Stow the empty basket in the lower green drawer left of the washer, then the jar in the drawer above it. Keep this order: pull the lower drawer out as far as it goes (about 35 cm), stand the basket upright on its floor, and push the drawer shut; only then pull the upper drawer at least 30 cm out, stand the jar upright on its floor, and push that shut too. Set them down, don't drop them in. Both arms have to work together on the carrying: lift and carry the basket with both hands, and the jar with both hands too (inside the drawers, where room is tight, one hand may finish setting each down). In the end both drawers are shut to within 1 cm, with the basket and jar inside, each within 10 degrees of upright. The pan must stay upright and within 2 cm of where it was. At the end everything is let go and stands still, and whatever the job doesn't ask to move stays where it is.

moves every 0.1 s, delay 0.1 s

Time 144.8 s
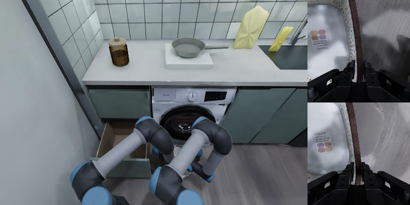C547 R580862392501600507596497528014 L517861399493598482405488472016

R492437497501494500490 L488438483500494500490
R488428502501492500490 L484429482500492500490
R484423507501490500490 L481425482500490501490
R482421510501489500490 L479423482500489501490
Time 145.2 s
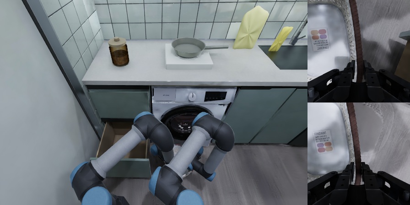C547 R578848391500600507595498532014 L515848396494598482406489468016

R480420512500488500490 L478422482500488501490
R479420513500488500490 L478422483500488500490
R479420513500488500490 L479422484500488500490
R479420512501488500490 L480422485500488500490
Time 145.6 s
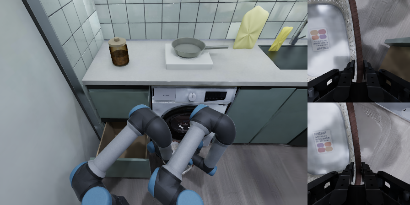C547 R574829393500600507591498541014 L510829392496598482409489459016

R479420512501489500490 L481421485500489500490
R479420511501490500490 L481421486500489500490
R480420511500490500490 L482421487500490501490
R480420510500491500490 L483421487499491501490
